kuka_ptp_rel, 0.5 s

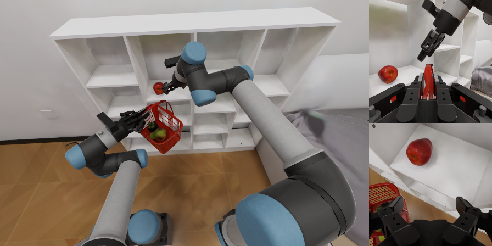R joints -162 -89 83 -116 -83 -6, 528 96 782, 46 28 -84, 46 -89 -5, 85. L joints -174 -109 136 -204 -141 3, 376 229 785, 70 -71 -4, -71 -70 0, 15. Camera -63 66 1252, 63 -1 -78, -5 -100 -3

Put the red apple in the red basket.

R: PTP_REL {A1 5.71, A2 8.54, A3 -8.08, A4 0.05, A5 -6.99, A6 14.36}
R: GRIP(85.0)
L: GRIP(0.1)
